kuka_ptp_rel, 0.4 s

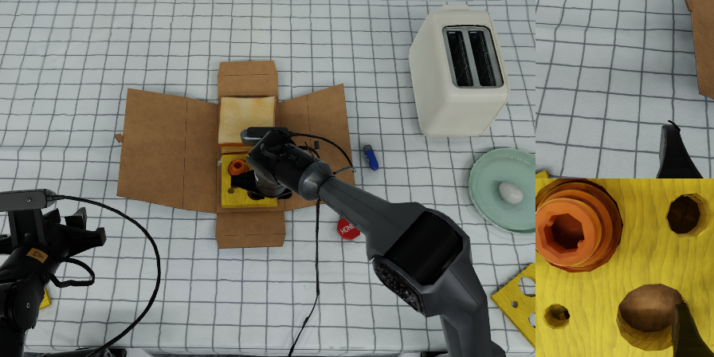R joints 45 122 -93 -6 59 50, 326 6 30, 12 1 -99, 1 -100 -1, 21. L joints 8 39 -34 -3 42 3, 217 315 192, 71 6 -70, 9 -100 0, 33. Camera -2 7 857, 39 1 -92, 1 -100 0

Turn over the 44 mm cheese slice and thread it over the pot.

R: PTP_REL {A1 -0.23, A2 -0.16, A3 0.24, A4 0.24, A5 -0.22, A6 -0.02}
R: GRIP(42.0)
L: GRIP(32.5)
